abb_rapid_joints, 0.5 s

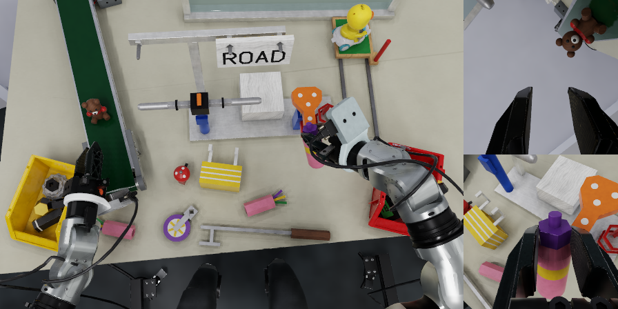R joints -82 -80 56 5 96 49 14, 367 -133 179, 60 54 -59, 59 -79 -12, 25. L joints -2 78 -7 -22 63 16 -13, 345 266 160, 99 2 -16, -13 71 -70, 28. Camera 138 14 821, 28 0 -96, -2 -100 0
T_ROB_R: MoveAbsJ [-81.6,-79.8,56.5,4.8,95.8,49.4,14.4], vmax, fine, tool0;
T_ROB_R: g_MoveTo 25.1;
T_ROB_L: MoveAbsJ [-2.1,77.8,-7.4,-21.7,63.2,16.4,-13.3], vmax, fine, tool0;
T_ROB_L: g_MoveTo 28.3;

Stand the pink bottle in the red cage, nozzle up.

T_ROB_R: MoveAbsJ [-61.5,-88.8,43.7,-2.3,99.1,20.4,6.4], vmax, fine, tool0;
T_ROB_R: g_MoveTo 17.8;
T_ROB_L: g_MoveTo 27.9;
